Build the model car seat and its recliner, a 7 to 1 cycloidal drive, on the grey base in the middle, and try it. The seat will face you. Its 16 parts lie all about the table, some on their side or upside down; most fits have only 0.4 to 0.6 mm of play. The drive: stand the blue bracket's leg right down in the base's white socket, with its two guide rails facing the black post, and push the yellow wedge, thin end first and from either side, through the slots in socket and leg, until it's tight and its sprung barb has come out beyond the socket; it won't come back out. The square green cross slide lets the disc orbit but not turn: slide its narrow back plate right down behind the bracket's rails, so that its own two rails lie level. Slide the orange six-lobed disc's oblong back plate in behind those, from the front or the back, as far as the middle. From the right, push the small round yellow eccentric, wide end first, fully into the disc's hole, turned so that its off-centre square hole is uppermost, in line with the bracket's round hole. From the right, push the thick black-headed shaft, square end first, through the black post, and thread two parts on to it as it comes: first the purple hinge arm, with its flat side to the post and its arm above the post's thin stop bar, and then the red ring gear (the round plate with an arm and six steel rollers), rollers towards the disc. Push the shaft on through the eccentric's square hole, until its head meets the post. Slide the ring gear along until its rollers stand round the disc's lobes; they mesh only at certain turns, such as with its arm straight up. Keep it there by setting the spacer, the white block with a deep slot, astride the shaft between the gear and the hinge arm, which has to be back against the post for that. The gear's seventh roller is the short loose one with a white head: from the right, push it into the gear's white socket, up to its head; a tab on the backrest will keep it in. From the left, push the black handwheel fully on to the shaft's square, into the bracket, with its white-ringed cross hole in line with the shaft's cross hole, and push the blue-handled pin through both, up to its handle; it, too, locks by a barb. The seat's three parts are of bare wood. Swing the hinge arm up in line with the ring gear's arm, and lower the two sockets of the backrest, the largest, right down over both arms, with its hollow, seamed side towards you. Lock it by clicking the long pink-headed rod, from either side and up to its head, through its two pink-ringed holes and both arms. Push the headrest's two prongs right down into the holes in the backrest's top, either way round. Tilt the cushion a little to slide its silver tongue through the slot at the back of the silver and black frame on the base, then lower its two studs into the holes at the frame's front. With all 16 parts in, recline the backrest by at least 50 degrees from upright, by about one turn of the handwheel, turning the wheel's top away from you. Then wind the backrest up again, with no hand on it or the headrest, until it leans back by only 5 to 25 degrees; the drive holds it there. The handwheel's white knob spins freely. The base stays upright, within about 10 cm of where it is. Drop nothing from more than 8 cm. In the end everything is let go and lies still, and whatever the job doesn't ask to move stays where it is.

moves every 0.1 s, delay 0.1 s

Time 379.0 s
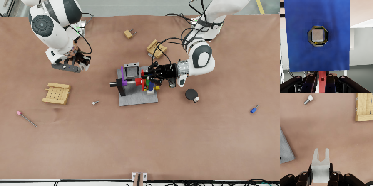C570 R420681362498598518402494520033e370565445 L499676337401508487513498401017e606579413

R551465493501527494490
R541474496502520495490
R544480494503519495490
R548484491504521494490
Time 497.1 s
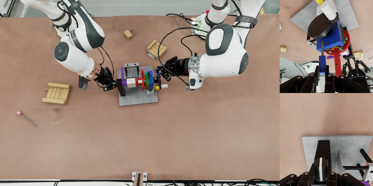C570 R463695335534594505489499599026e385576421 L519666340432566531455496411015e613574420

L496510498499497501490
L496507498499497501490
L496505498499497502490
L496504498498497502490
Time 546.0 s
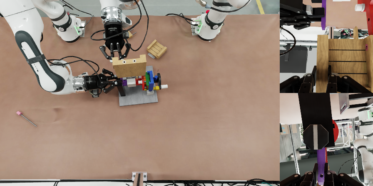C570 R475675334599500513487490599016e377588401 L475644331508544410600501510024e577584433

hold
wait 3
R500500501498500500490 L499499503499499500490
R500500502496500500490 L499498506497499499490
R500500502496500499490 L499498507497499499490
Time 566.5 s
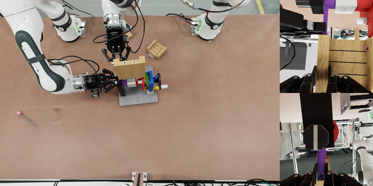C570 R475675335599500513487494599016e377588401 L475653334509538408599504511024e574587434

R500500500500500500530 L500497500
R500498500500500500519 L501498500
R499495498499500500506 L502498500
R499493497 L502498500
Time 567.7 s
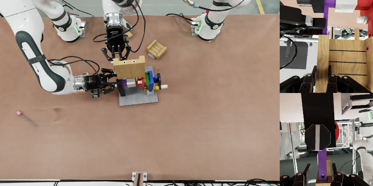C570 R476675334599500513487494599045e377588401 L474652335508537407599504510024e574586434

R499501502
R499501503
R499501503
R499501503
R499501502
R499501502
hold
R485500499499500500500
R470500497498500501500
R467499496
R460501495491501502492
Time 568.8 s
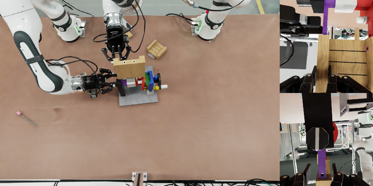C570 R471676334599501513487494599045e376587402 L474652335508537407599504510024e574586435

R459504495485501504492
R468504497484500504493
R467505497482500504500
R464506497479499505500
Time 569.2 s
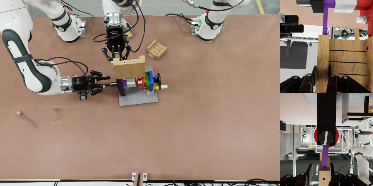C570 R459677332599506512488504599037e372585403 L475652335508537407599504510024e574586435

R470507498482500504500
R466508496481500505500
R464510495479499506500
R470509496481499506500
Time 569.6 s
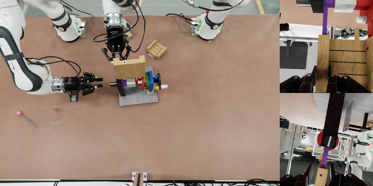C570 R448679331599513511487521597038e369583404 L475652335508537407599504510024e574586435

R467510494480499506500
R464511493479498507500
R471510494482498506500
R467510493481498507500
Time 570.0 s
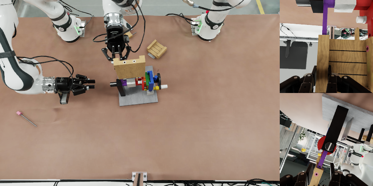C570 R437681330597520510483537591038e367582406 L475652335508537407599504510024e574586435

R464512492478498508500
R470511493481498507500
R467510493480497507500
R464511493479496507500
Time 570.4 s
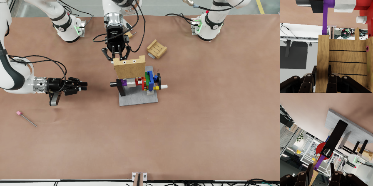C570 R427684328596528507479552583038e364581407 L475652335508537407599504510024e574586435

R470510494482497506500
R467511492481496507500
R464512492479495508500
R470510492482496507500
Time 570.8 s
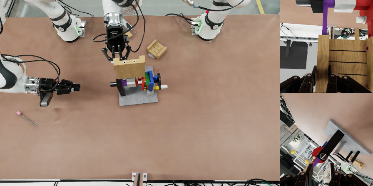C570 R416687327594535505472564572038e362580408 L475652335508537407599504510024e574586435

R467510490481495508500
R464511490479494508500
R470509490482495507500
R467509489481494508500
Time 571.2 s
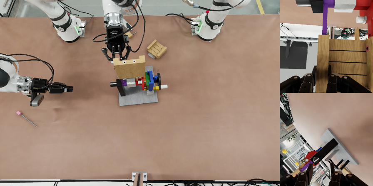C570 R405690326591542503465573559038e360579409 L475652335508537407599504510024e574586435

R463511488480493509500
R469510488483493508500
R466509486482493508500
R463511485480491509500
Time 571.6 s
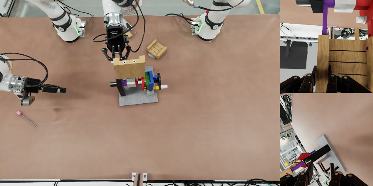C570 R394692325588548500457578544038e358579410 L475652335508537407599504510024e574586435

R469510485483492508500
R465510485482492508500
R462511484481491509500
R468511485483492508500
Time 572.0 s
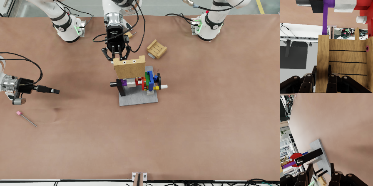C570 R384694323584554497448581528038e356579410 L475652335508537407599504510024e574586435

R465511484483491509500
R462513484482489510500
R468512484484490509500
R465513483484490509500
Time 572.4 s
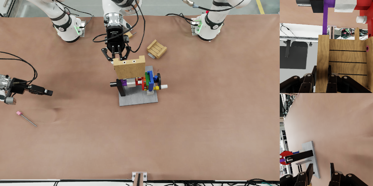C570 R373696322579561494440579511038e354579410 L474652335508537407599504510024e574586435

R461515483483489510500
R467515484485490509500
R463516483484489510500
R460518482483487511500
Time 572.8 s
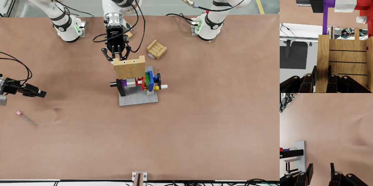C570 R362698321575566491434575495038e352579411 L474652335508537407599504510024e574586435

R466517482486489509500
R463518481486488509500
R459521481485487511500
R464521481487488510500
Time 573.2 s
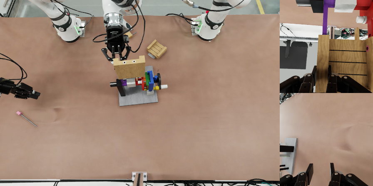C570 R352700319570571488429566478038e351579411 L475652335508537407599504510024e574586435

R462521481487487510500
R459521480486486511500
R464520481488488510500
R461521481487487511500
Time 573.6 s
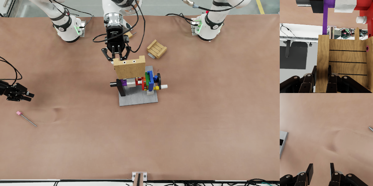C570 R341703317564575485426556462038e349580409 L475652335508537408599504511024e574586435

R458521481486485512500
R465520482489487510500
R462520481489486511500 L500503499
R458521480488485512500 L500507499502500500490
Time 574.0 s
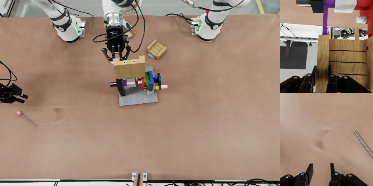C570 R330705316558579482426543449038e347582408 L475652335508537408599504511024e574586434

R464520481489486511500 L500508499
R461521481489486511500 L500510499
R457522481488484512500 L499512499
R463520482490486511500 L499510499
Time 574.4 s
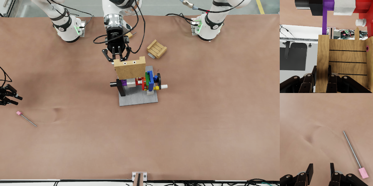C570 R320708314552583479429529436038e344584407 L475654335509538408599503511024e574587434

R460521481490485512500 L499513500
R459522481490485513500 L499515500
R465521481491486511500 L500515500
R467522481492487510500 L500517500
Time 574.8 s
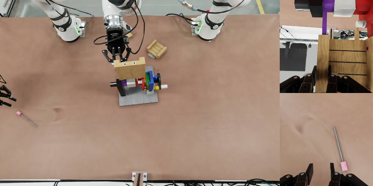C570 R309710312546586476435514426038e342586405 L475655335509538408599503511024e573587434

R471523482494488509500 L500519500
R473523481494489509500 L500520500
R477522482495490507500 L500521500
R482520483496492506500 L500521501
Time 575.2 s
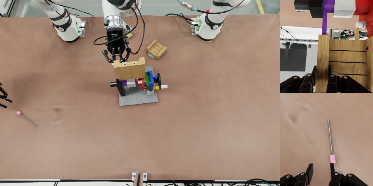C570 R301713311541587474441504420038e340588403 L475655335509538408599503511024e573588434

R489520483497494504500 L500520501
R495520483498495503500 L500520501
R499521483499496502500 L500520501
R500521483499496502500 L501521501
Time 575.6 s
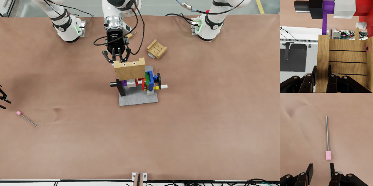C570 R298715310539588474443501418038e339590402 L474656335509538408599502511024e573588434

R500522483499496502500 L501521501
R500521483499497502500 L501521501
R499518484498497501500 L501521501
R498516485498497501500 L501521501
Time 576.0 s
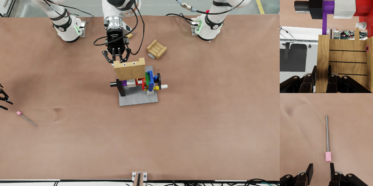C570 R299718309539588474444501417038e339591401 L474656335509538408599502511024e573588434

R498513485498497501500 L501521501
R498512485498497501500 L501521501
R498512485498497501500 L501521501
R498512485498497501500 L501520501
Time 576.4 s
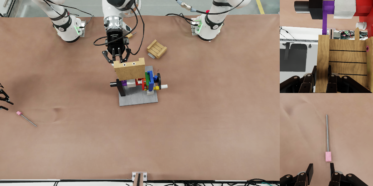C570 R299719309539588475444501417038e338592400 L474656335509538408599502511024e573588434

R498512487 L501520501
R498509490 L501520501
R498505493 L501520501
R499500496 L501520501
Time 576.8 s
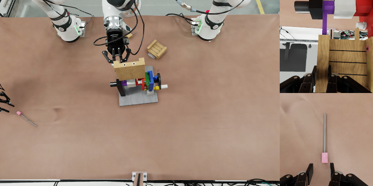C570 R298722306539589475446500416038e338595398 L474656335509538408599502511024e573588434

R500497498 L501520501
R502495500 L501520501
R503496500 L501520501
R503496501 L501520501
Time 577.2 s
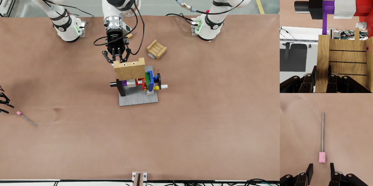C570 R297723305539589475446499416038e337596397 L474656335509538408599502511024e573588434

R503497502 L501520501
R503497502 L501520501
R503497503 L501520501
R503497503 L501520501
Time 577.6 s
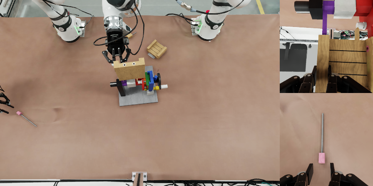C570 R298722305539588474446499416038e337596397 L474656335509538408599502511024e573588434

R503497503 L501520501
R500500500 L500500500500500500490
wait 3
L501500500500500501490
L501499501500501502490
L502499501
L502498501499501503490
L503499501499501504490
L503499501499501504490
L503500501499501504490
L503501501499501504490
L503503501499501504490
L503504501499501504490
L503506502499501504490
L502506501499501504490
L502507501499501503490
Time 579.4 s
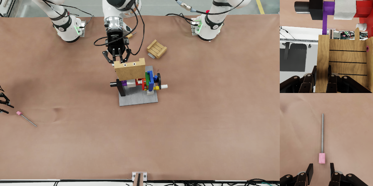C570 R298722305539588474446499416038e337596397 L475657335509538408599503512024e573588434

L502507501499502503490
L501506501499502503490
L501508501499502503490
L501509501499502502490
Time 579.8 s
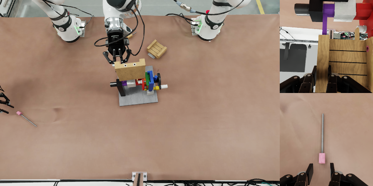C570 R298722305539588474446499416038e337596397 L475658335509539408599504512024e573588434

L501510501
L501510501
L501509501
L502508501499501503490
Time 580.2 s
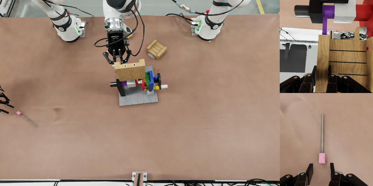C570 R298722305539588474446499416038e337596397 L475659335509539408599503511024e572588434

L502506501499501503490
L502505501
L501505501
L501505501
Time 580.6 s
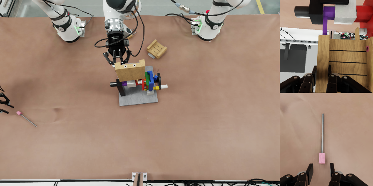C570 R298722305539588474446499416038e337596397 L475660335509539408599504512024e572589433

L501505501
L501505501
L501505502
L501505502
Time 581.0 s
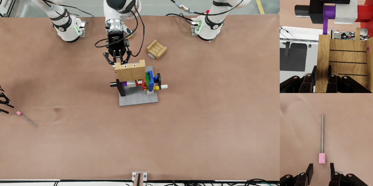C570 R298722305539588474446499416038e337596397 L475660335509537408599505511024e572589433

L501505502
L501505502
L501505502
L501505502
L502504502500501502490
L502504502499501503490
L502505502499501503490
L503505502500501503490
L503506502500501503490
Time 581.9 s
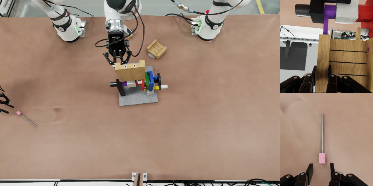C570 R298722305539588474446499416038e337596397 L475660334508536407599506511024e572589434

L503507502
L503507502
L502507503
L502507503
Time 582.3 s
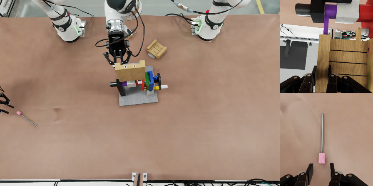C570 R298722305539588474446499416038e337596397 L475660334508536407599507511024e572588434

L503507502
L503507502
L502507503
L502507503
L503507502
L503507502
L502507503
L502507503
L503507502
L502507502
R501500501 L502504502
R502500502501501500500 L501502501500500500490
R503500502 L500500500
R503501502
R504502501
R504502501
R504502501
R504502501
R503501501
R503501501
R502501501
R502501501
hold
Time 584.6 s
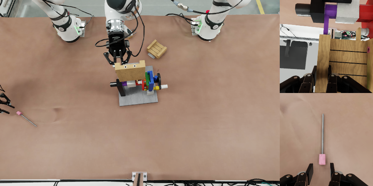C570 R299723305539588474446500416038e337596397 L475660334508535407599507511024e572588434

R500501502
R499500502
R499500502
R498500501
hold
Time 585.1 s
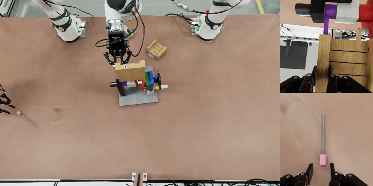C570 R299723305539588475445500416038e337596397 L475660334508535407599507511024e572588434

hold
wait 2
R502502500
R504505499500500501500
R507511497
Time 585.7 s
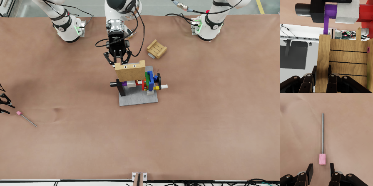C570 R299724305539589475445500416038e338596397 L475660334508535407599507511024e572588434

R508515496
R508514495
R506515494
R505514493
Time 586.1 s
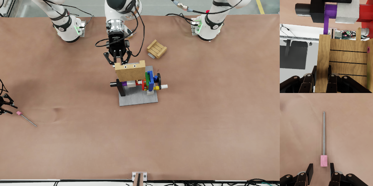C570 R301726305538589475445500416038e338597396 L475660334508535407599507511024e572588434

R505513493
R504511492
R504510492
R504510491
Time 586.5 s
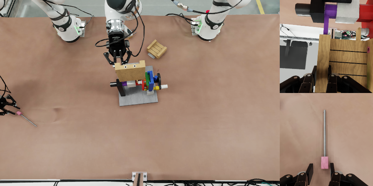C570 R302730305537590476445500416038e338598395 L475660334508535407599507511024e572588434

R503509491
R502508491
R501506492
R501504491
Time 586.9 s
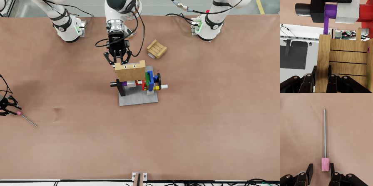C570 R303731305537590476445501417038e339599394 L475660334508535407599507511024e572588434

R500503491
R500502491
R500502491
R500502492
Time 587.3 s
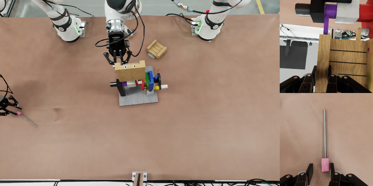C570 R303732304537589476445501417038e339599394 L475660334508535407599507511024e572588434

R499503493
R498502496
R498501498
hold
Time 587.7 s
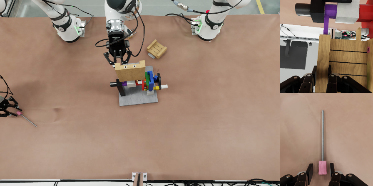C570 R303732302538589475445500417038e338600393 L475660334508535407599507511024e572588434

hold
hold
hold
R501499501
